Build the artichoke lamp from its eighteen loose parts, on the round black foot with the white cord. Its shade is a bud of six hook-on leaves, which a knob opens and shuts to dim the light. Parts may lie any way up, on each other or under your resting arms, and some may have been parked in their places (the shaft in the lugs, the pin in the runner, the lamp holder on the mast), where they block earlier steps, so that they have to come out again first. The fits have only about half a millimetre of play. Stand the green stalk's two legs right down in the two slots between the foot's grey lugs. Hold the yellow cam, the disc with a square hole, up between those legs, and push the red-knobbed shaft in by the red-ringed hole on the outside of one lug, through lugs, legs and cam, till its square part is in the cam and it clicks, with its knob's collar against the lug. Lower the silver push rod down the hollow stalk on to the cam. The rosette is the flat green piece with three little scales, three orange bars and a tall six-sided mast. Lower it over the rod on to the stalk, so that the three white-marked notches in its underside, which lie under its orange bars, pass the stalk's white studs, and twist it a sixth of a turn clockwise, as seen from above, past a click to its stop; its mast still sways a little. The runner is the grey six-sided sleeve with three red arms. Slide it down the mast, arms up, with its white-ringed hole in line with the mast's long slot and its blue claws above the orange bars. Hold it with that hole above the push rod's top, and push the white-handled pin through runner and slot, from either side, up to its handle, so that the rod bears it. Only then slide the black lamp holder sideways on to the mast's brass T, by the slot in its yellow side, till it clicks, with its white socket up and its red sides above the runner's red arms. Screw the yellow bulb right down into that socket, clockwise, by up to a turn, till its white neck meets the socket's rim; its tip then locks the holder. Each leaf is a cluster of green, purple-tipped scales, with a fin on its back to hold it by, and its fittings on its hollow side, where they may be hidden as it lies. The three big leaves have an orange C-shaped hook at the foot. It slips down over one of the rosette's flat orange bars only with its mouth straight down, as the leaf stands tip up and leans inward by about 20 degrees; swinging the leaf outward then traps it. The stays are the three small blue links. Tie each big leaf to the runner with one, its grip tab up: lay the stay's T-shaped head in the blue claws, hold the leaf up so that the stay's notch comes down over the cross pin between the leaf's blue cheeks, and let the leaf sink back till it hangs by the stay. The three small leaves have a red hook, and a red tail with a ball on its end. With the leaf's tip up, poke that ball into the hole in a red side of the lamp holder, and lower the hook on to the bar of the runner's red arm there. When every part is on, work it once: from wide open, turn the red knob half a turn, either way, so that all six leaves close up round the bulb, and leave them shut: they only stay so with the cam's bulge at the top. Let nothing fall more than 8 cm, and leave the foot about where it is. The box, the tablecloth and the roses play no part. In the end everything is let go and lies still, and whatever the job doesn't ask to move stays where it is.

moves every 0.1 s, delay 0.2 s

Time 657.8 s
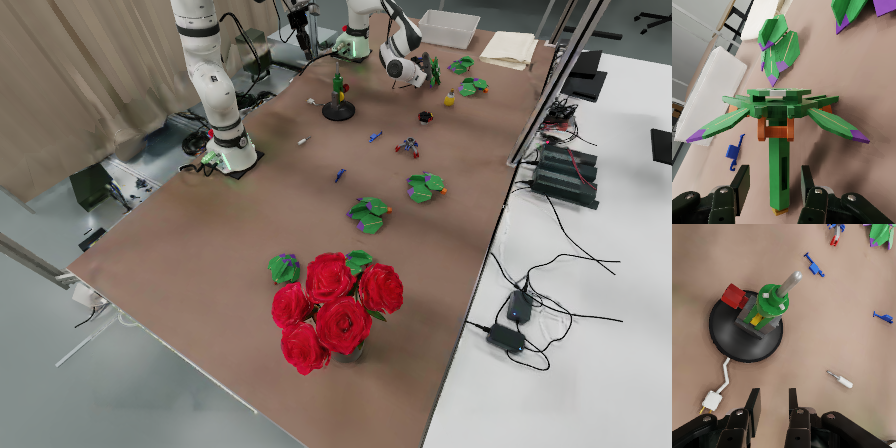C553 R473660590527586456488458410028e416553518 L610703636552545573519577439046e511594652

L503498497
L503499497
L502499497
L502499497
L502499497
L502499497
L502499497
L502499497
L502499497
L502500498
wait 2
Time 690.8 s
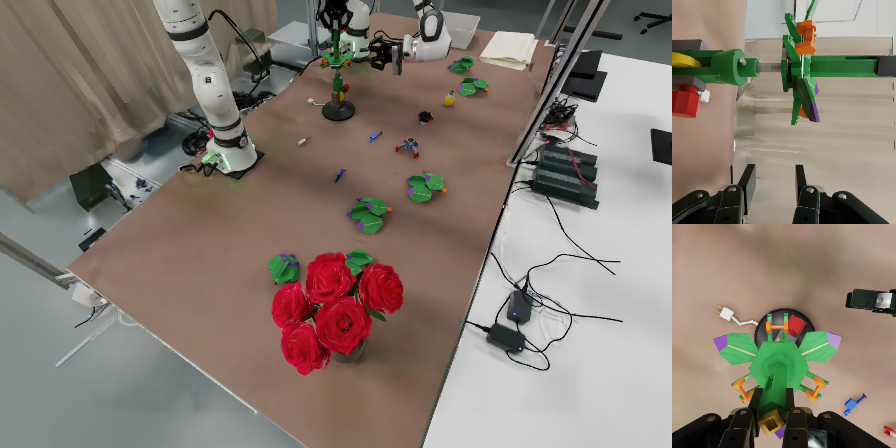C553 R502637580499600499599501489023e411549505 L528661599404514524486401501036e553578662

R503505501
R503505501
R503505501
R502504501
R502503500
R502501500
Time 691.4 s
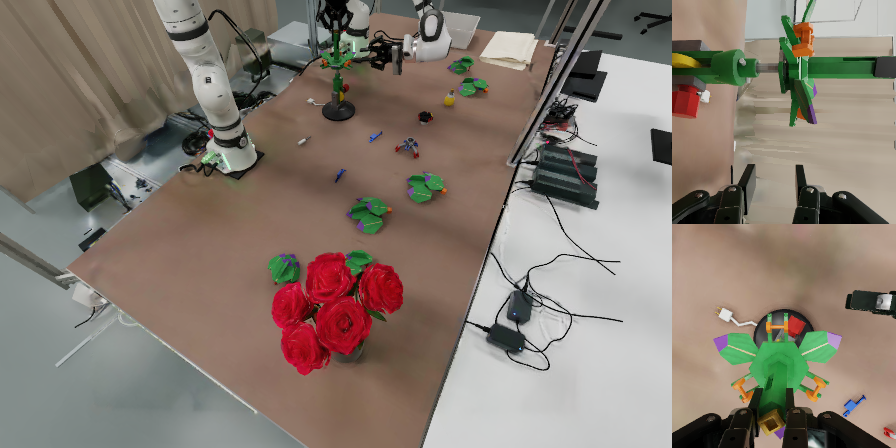C553 R502638580499600500599501489023e411549505 L528661599404515524485401501036e553578662

hold
hold
hold
hold
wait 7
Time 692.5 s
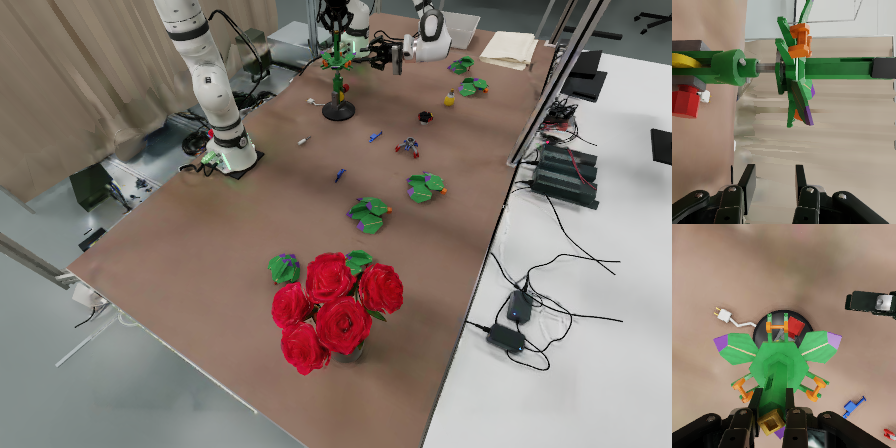C553 R503638580499600500599501488023e411549506 L529661599404515524485401501036e553578662

hold
R501502499
R501504499
R500506499
R500508499
R500509499
R499509498
R499507498
R499505497
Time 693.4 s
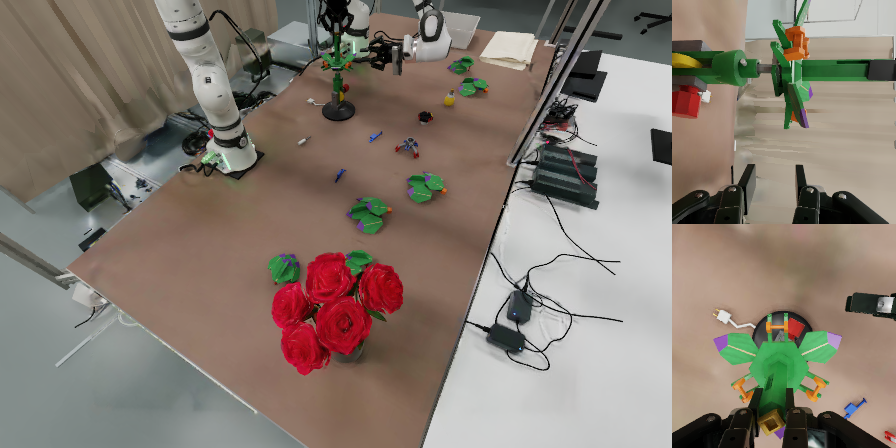C553 R503640580499600500599501489023e412549506 L529661599404515524485401501036e553578661

R499503498
R499503498
R499502498
R499502498
R499502498
R499502498
R499502498
R500502498
R500502498
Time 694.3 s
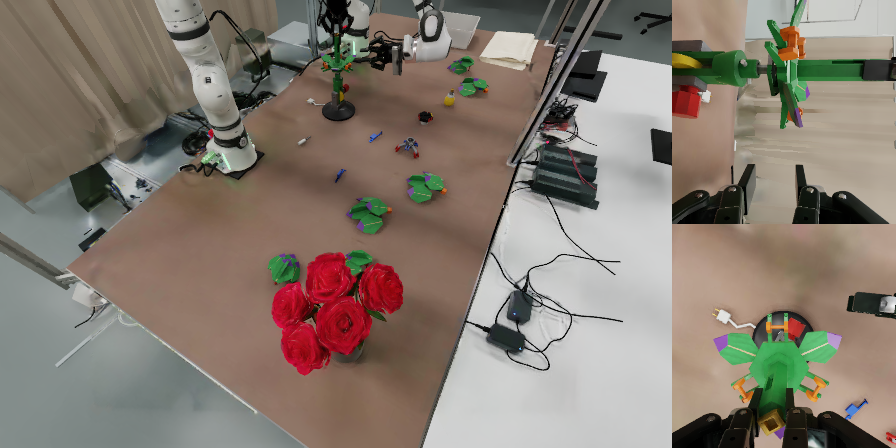C553 R503641580499600500599501489023e412549506 L529661599404515524485401501036e553578661

R500501498
R500500498
R500499498
R500503498
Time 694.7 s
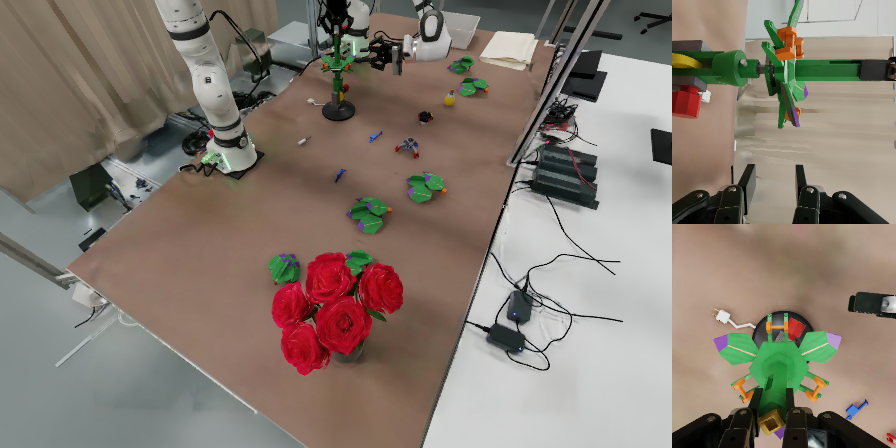C553 R503642580499600500599501489023e412549506 L529661599404515524485401501036e553578661

R500507498
R500510498
R500512498
R501509498
R501508498
R501507499
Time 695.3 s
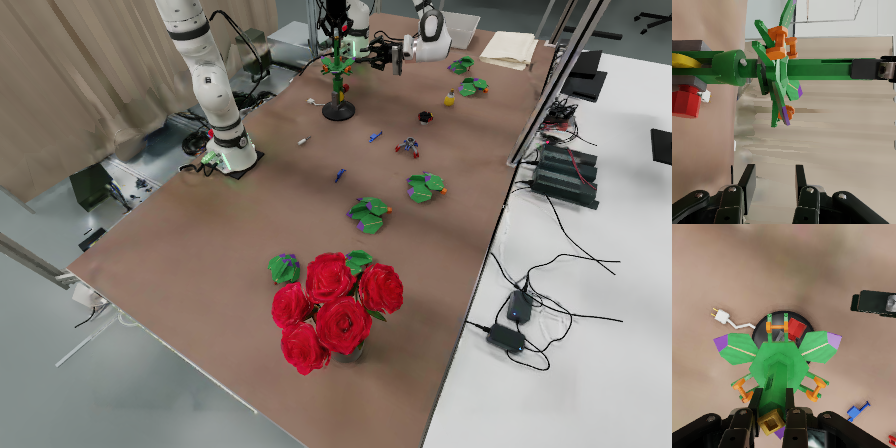C553 R502645580499600500599501489023e412550506 L529661599404514524485401501036e553578661

R501507499
R501508499
R501509499
R501511499
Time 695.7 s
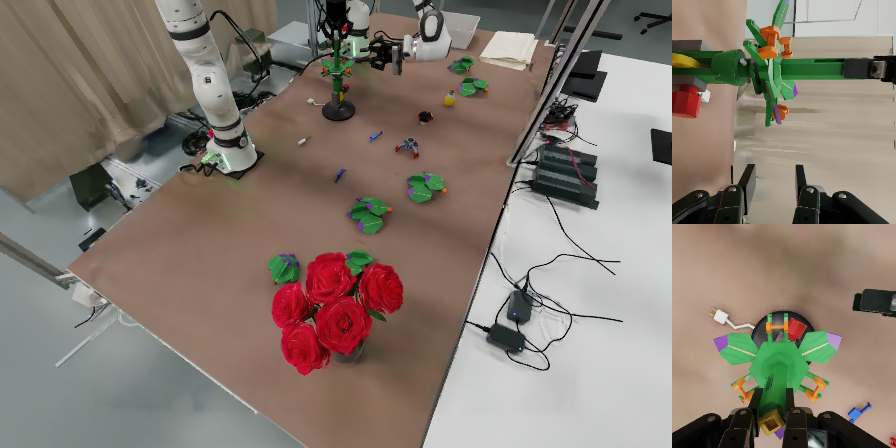C553 R503646580499600500599501489023e412550506 L529661599404514524485401501036e553578661

R501511498
R501511498
R501508498
R501504499
hold
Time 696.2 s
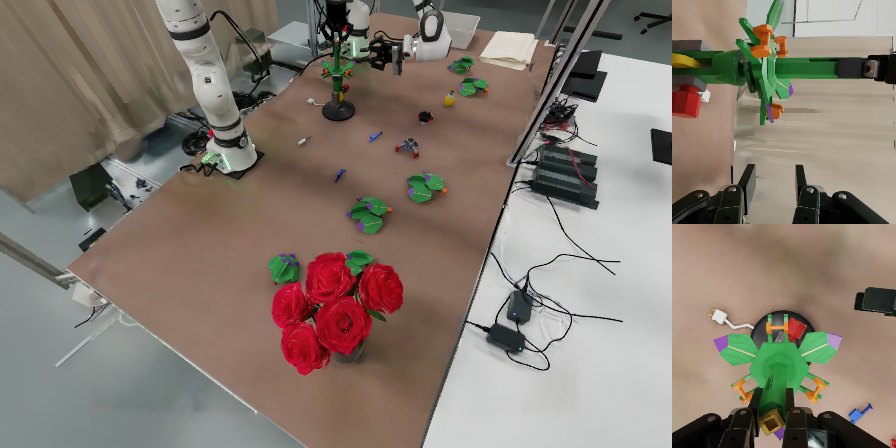C553 R503648580499600500599501489023e413550506 L529661599404514524485401501036e553578661

hold
hold
R501503499
R501505499
R500507500
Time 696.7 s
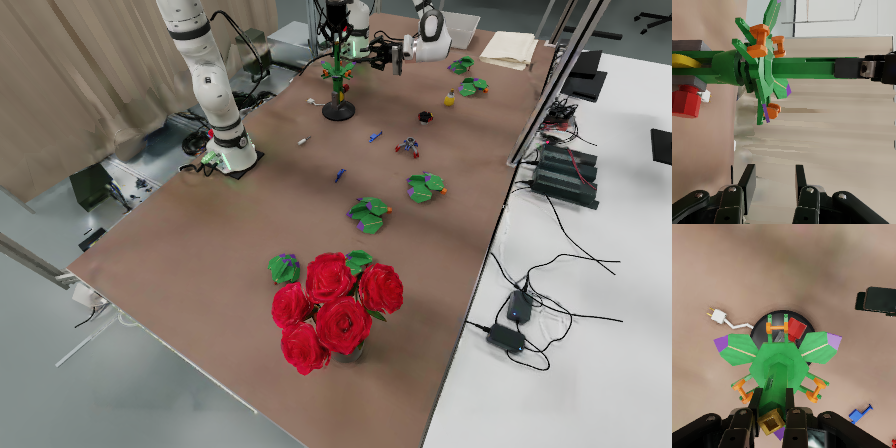C553 R503648580499600500599501489023e413550506 L529661599404514524485401501036e553578661

R500509500
R500507500
R500504499
hold
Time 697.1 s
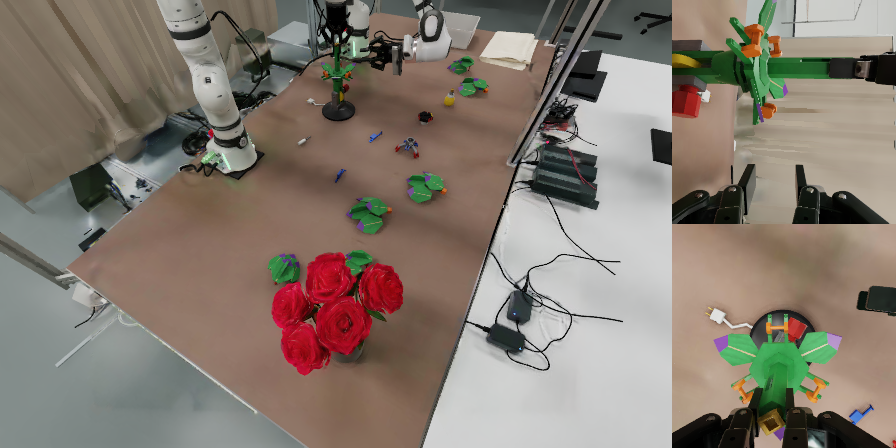C553 R503650580499600500599501489023e414550506 L529661599404514524485401501036e553578661

hold
R500503499
R501505499
R501505499
R500504499
